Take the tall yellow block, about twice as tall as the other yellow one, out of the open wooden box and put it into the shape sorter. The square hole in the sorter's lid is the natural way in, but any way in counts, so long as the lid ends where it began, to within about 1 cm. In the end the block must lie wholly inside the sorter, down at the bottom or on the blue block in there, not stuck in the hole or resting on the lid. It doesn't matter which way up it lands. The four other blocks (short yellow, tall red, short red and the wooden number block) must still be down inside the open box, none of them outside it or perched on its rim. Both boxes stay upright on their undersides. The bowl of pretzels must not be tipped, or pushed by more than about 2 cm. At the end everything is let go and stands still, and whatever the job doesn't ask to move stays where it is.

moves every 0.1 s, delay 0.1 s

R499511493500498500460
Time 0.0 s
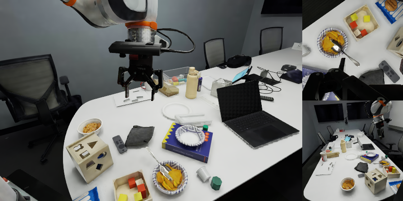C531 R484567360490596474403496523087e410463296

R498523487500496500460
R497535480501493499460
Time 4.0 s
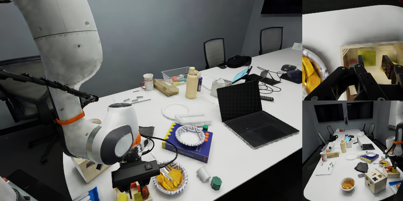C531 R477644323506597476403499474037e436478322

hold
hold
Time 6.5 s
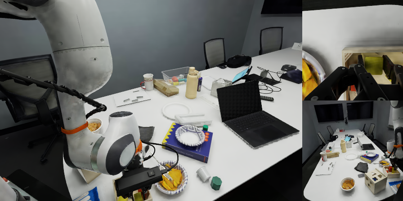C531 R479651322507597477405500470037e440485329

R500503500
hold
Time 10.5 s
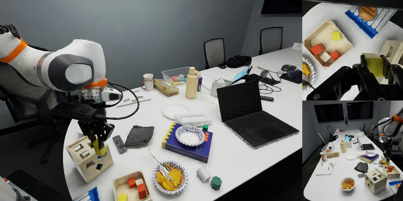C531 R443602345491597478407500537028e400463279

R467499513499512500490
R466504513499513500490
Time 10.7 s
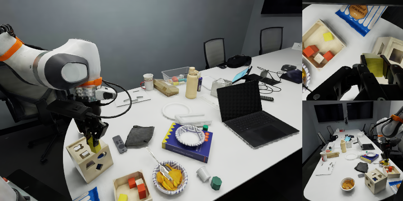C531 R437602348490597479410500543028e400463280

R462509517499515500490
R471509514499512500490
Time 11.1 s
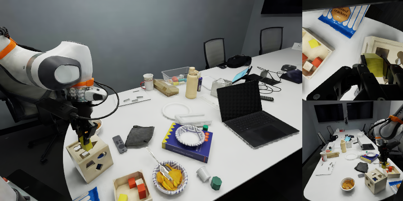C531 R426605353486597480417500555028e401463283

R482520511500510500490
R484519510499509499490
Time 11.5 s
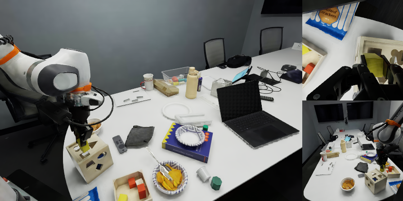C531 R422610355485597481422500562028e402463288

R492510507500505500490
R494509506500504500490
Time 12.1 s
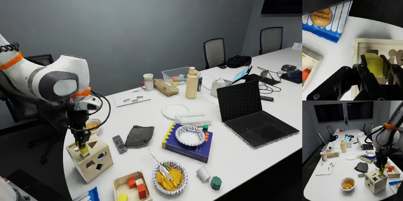C531 R419615357484597482426500567028e403463294

R496504505
R497502504
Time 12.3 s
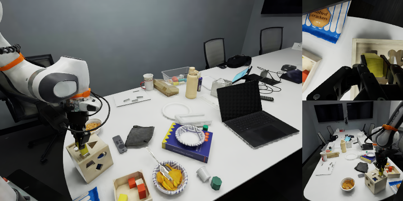C531 R418616357483597482427500568028e404463296

R498499504
R499498504
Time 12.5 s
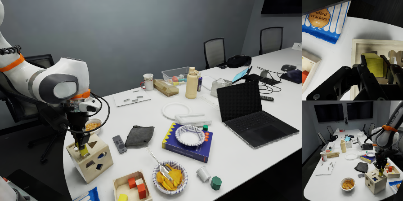C531 R418616357483597482427500568028e404463297

R499498505
R499498505
R499498504
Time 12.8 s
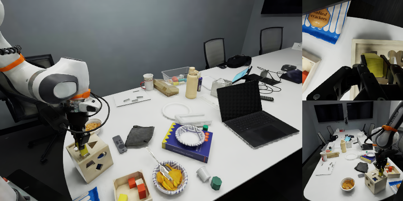C531 R418616357483597482427500568028e404463297

R500499502
hold
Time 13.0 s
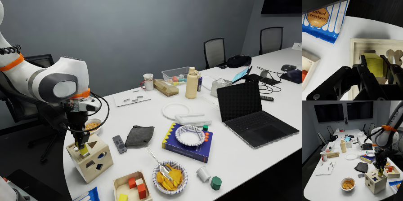C531 R418616358484597482427500568028e404463297

hold
hold
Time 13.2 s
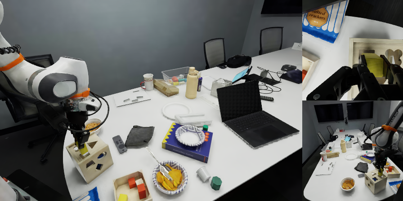C531 R418616358484597482427500568028e404463297

hold
hold
hold
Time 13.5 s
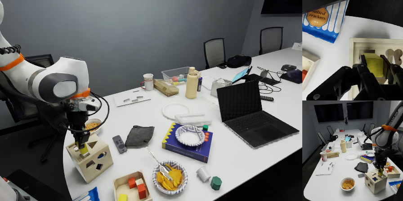C531 R418616358484597482427500568028e404463297

hold
hold
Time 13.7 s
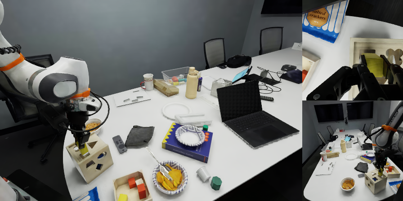C531 R418616358483597482427500568028e404463297

hold
R500503500500501500490
R500506500
R500506500
R500508501
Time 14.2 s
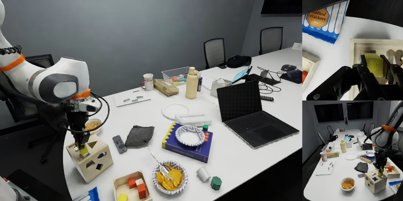C531 R418617358483597482427500569028e404463297

R500510502
R500509502
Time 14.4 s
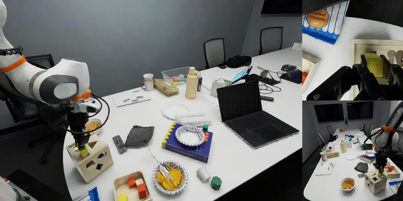C531 R418617357483597482428500569028e404463299

R500508502
R500506502
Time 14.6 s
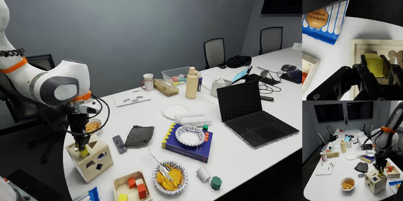C531 R418619357483597482428501569028e404463300

R500504503
R500502503
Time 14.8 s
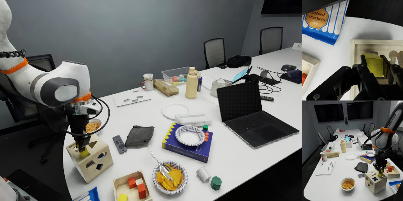C531 R418619357483597481428501569028e405463301

R500501503
R500501502
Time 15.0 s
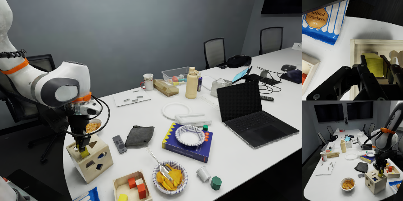C531 R418620357483597481428501569028e405464301

R500501502
hold
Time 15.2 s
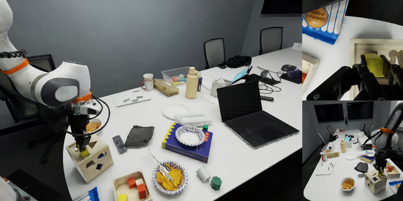C531 R418620358483597482428501570028e405464301

hold
hold
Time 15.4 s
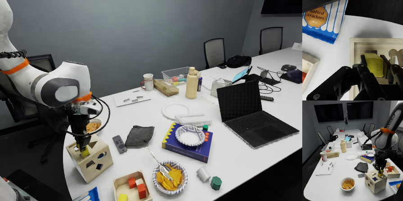C531 R418620358483597482428500570028e405464302

hold
hold
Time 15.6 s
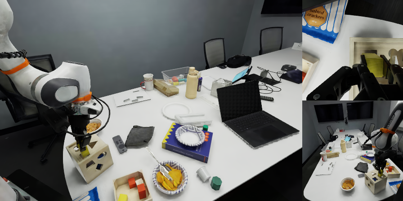C531 R418620358483597482428500569028e405464302

hold
hold
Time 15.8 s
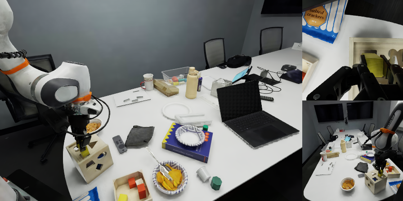C531 R418620358483597482428500569028e405464302

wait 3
R500503498
R499506499500501500490
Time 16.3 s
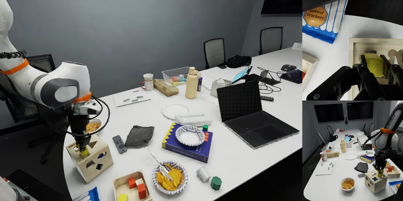C531 R418620358483597482428500569028e405464302

R499506499
R499508499
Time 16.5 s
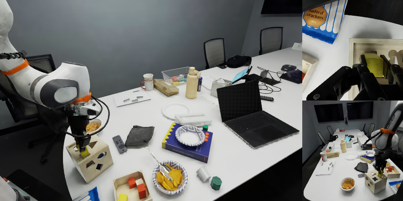C531 R418621358483597483428500569028e405464302

R500509499
R500508500
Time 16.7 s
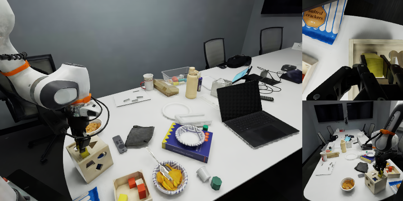C531 R417622358483597483428500570028e405464303

R500509500
R500510500
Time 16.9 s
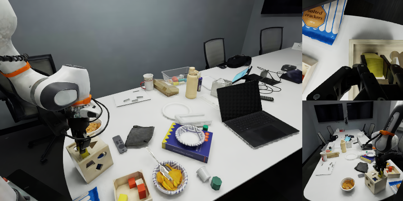C531 R417623358483597483428500570028e406464305

R500508500
R501506500
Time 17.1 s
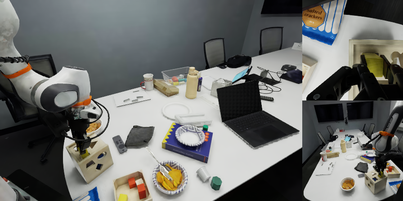C531 R417624358483597483428500570028e406464306

R501503501
R501501502
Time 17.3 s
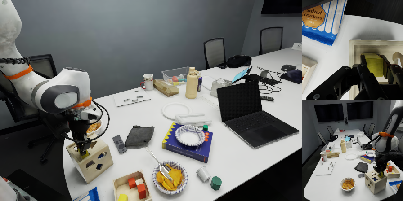C531 R417625357483597483428500570028e406465307

R501500502
R500500502
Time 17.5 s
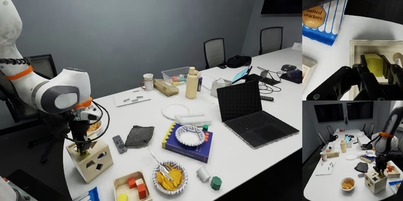C531 R417625357483597483428500570028e406465308

R501500502
R501500502
R501500502
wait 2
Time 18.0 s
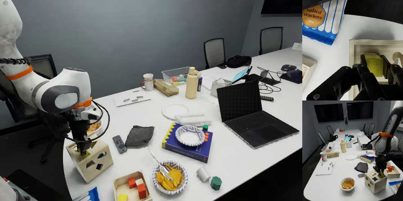C531 R418625358483597483428500570028e406465308

hold
hold
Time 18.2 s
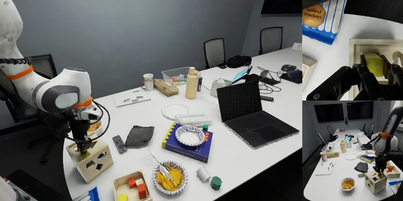C531 R418625358483597483428500570028e406465308

hold
hold
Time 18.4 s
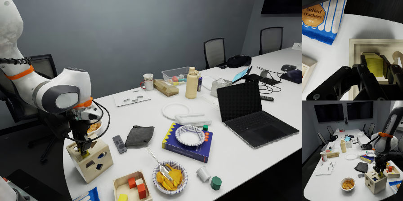C531 R418625358483597483428500570028e406465308

hold
R499499500500501500540
R499499500500501500540
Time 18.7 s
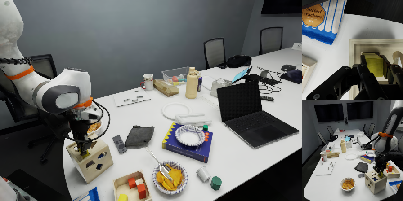C531 R418625358483597483428500570028e406465308

R499498500500500500540
R499497500500500500540
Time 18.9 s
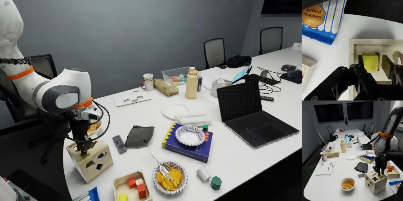C531 R418625358483597483428500570041e406465308

R499487499500500500540
R500478499500500500532
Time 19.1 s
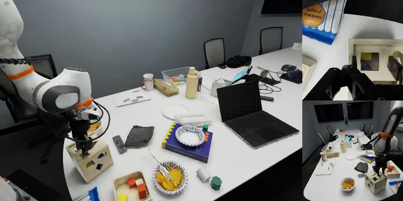C531 R418625358483597483428500570059e406465308

R499460498500500500523
R500445498500500500514
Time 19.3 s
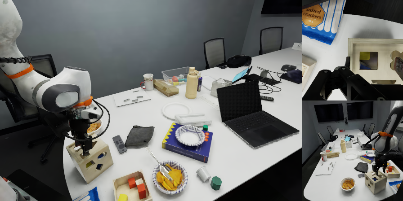C531 R417623359482597482428499569082e406464305

R502439496500501499505
R504438494
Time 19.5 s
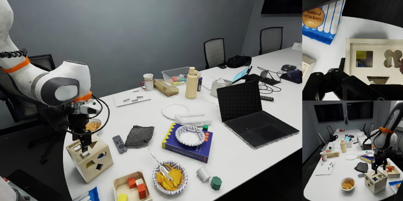C531 R416615360481597482428498569087e404463297

R505455492500501497500
R506472490500501496500
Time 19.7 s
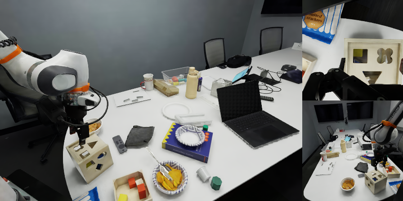C531 R416609360480597483428497569087e402463291

R506487490499501496500
R506496488498502496500
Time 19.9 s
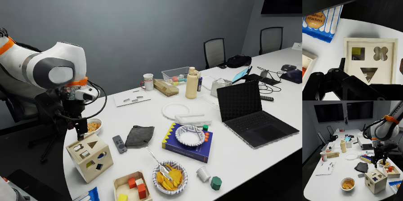C531 R416604361480597485427496569087e400463285

R506499488497502497500
R507499488497502497500
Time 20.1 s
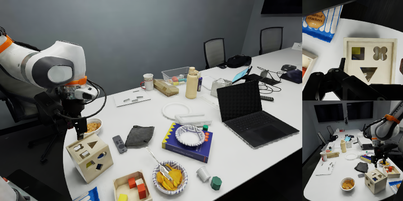C531 R416604360481597484428497569087e400463285

R506498491498501497500
R503498495
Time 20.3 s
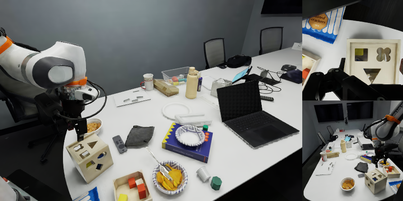C531 R417604359482597483428499570087e400463284

R501497497
R499498499
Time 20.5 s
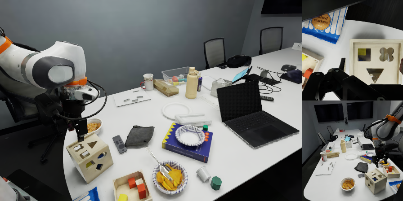C531 R418604358483597482429500570087e400463284

hold
hold
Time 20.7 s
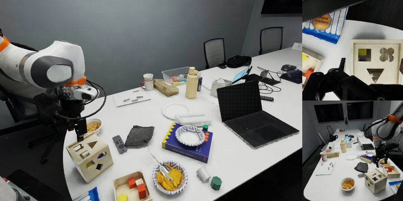C531 R417604358483597483429500570087e399463282

hold
hold
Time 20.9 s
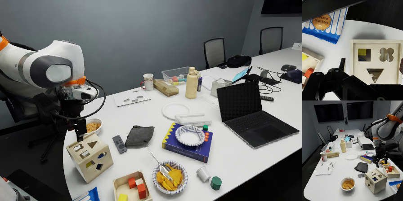C531 R417604358483597483429500570087e399463282

hold
hold
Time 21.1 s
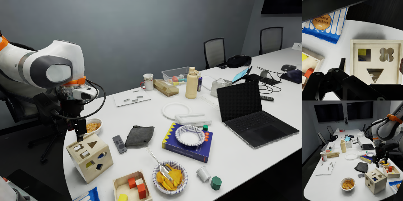C531 R417604358483597483429500570087e399463282

hold
hold
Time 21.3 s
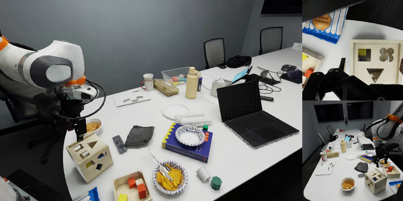C531 R417604358483597483429500570087e399463282

hold
hold
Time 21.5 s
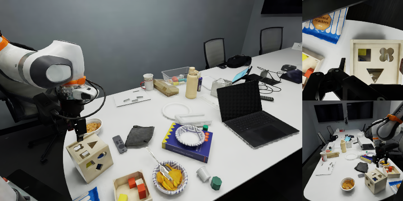C531 R417604358483597483429500570087e399463282

hold
hold
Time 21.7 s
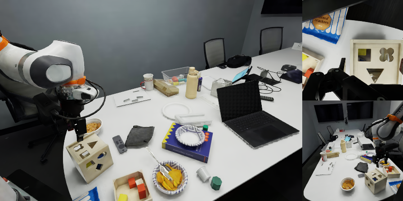C531 R417604358483597483429500570087e399463282

hold
hold
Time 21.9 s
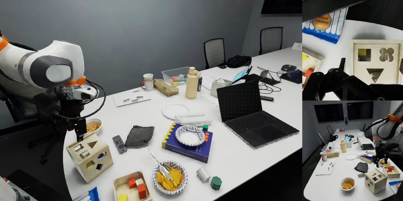C531 R417604358483597483429500570087e399463282

done
